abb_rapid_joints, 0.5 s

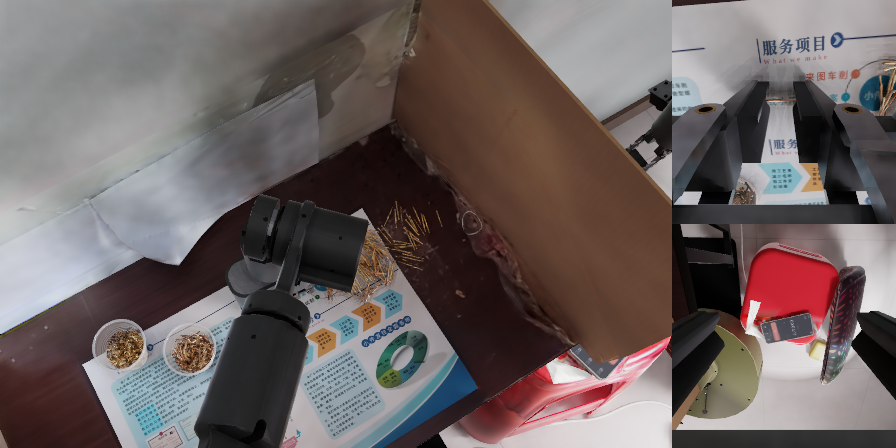R joints -50 60 86 -105 43 140 17, 398 -419 129, 0 1 -100, 0 -100 -1, 78. L joints 3 116 38 -23 -120 72 -40, 510 61 14, 6 0 -100, -8 -100 -1, 16. Camera 266 117 972, 29 -18 -94, -51 -86 0
T_ROB_R: MoveAbsJ [-49.6,59.5,86.4,-104.7,42.6,140.0,17.2], vmax, fine, tool0;
T_ROB_R: g_MoveTo 77.6;
T_ROB_L: MoveAbsJ [3.4,115.6,37.5,-22.5,-120.3,72.1,-40.4], vmax, fine, tool0;
T_ROB_L: g_MoveTo 15.8;

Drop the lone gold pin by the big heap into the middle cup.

T_ROB_L: MoveAbsJ [-0.4,113.9,35.7,-27.5,-120.3,73.0,-42.9], vmax, fine, tool0;
T_ROB_L: g_MoveTo 14.1;
